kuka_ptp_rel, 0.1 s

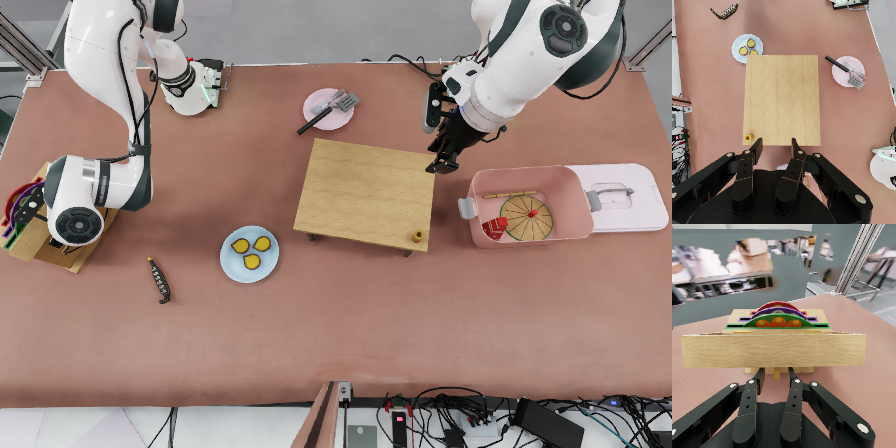R joints 49 37 -58 -105 -14 111 113, 556 -691 225, -28 -68 -68, -92 38 0, 40. L joints -18 -4 -8 -112 -14 110 79, 475 236 382, -5 -24 -97, -98 18 0, 50. Camera 869 35 1046, -34 -2 -94, 0 100 -2

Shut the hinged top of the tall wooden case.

R: PTP_REL {A1 -0.04, A2 -0.04, A3 0.01, A4 0.01, A5 0.01, A6 0.00, A7 -0.08}
R: GRIP(35.7)
L: GRIP(49.8)
